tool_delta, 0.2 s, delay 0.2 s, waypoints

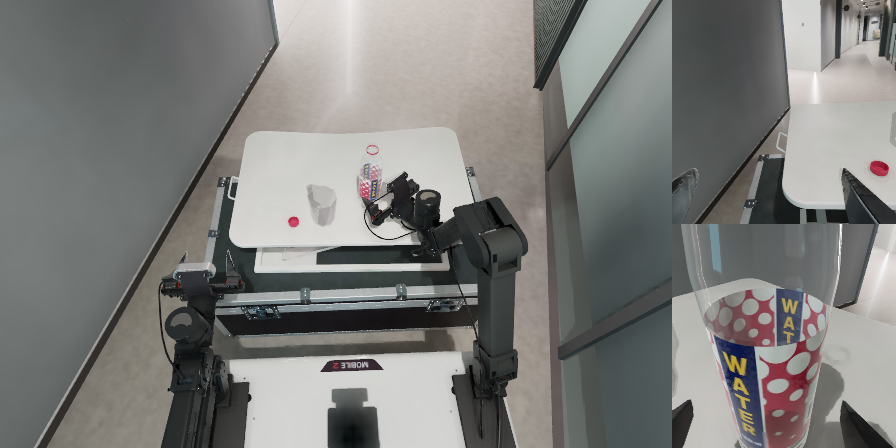R 93 833 660, -65 19 74, 75 0 66, 88. L -310 732 401, -8 -4 100, 99 8 8, 88. Camera 904, -2 83 55, 100 3 0

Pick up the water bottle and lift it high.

R495502517498499502500
